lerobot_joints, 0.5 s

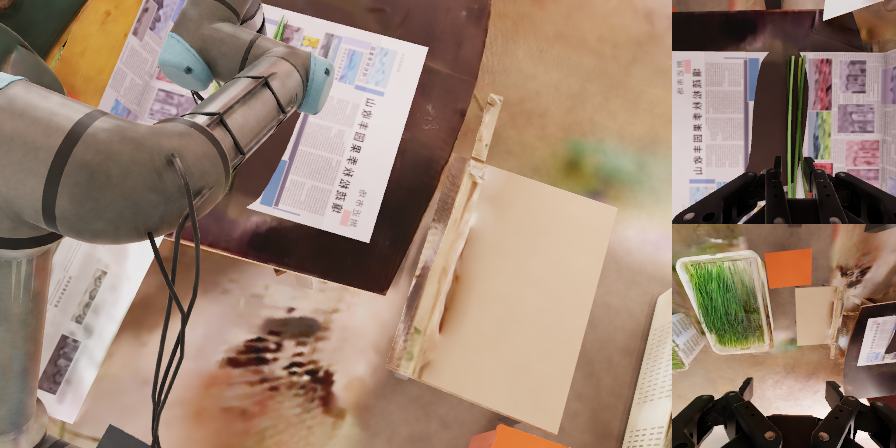R joints 46 -126 111 -95 -69 -42, 380 -329 598, 47 4 -88, -2 100 3, 88. L joints 95 -46 91 -135 -91 -5, 658 466 121, 0 -1 -100, -18 98 -1, 30. Camera 163 53 1363, 25 13 -96, 46 -89 0
{"right_j1.pos": 45.6, "right_j2.pos": -125.8, "right_j3.pos": 111.4, "right_j4.pos": -95.1, "right_j5.pos": -69.3, "right_j6.pos": -41.8, "right_grip.pos": 100, "left_j1.pos": 94.9, "left_j2.pos": -45.9, "left_j3.pos": 90.9, "left_j4.pos": -135.0, "left_j5.pos": -90.6, "left_j6.pos": -5.0, "left_grip.pos": 34}

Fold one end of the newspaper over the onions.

{"right_j1.pos": 45.6, "right_j2.pos": -125.8, "right_j3.pos": 111.4, "right_j4.pos": -95.1, "right_j5.pos": -69.3, "right_j6.pos": -41.8, "right_grip.pos": 100, "left_j1.pos": 112.7, "left_j2.pos": -35.6, "left_j3.pos": 71.5, "left_j4.pos": -118.9, "left_j5.pos": -105.2, "left_j6.pos": 14.0, "left_grip.pos": 34}
